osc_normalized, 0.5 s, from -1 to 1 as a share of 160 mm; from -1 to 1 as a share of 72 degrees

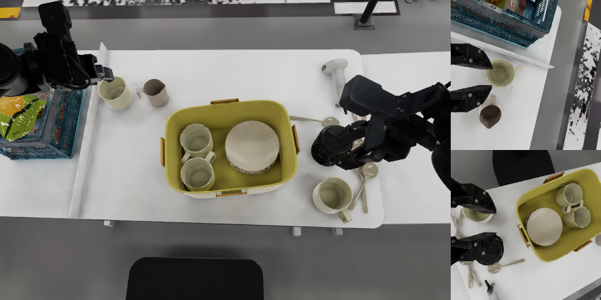R 358 -421 240, 13 32 -94, 93 -38 0, 35. L 598 166 192, 45 10 -89, 22 -98 0, 29. Camera 141 -202 845, 35 5 -94, -1 -100 -5

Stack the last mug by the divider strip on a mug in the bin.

[0.000, 0.000, 0.000, 0.000, 0.000, 0.000, 0.30, 0.158, 0.310, -0.288, -0.003, 0.008, 0.060, 0.30]
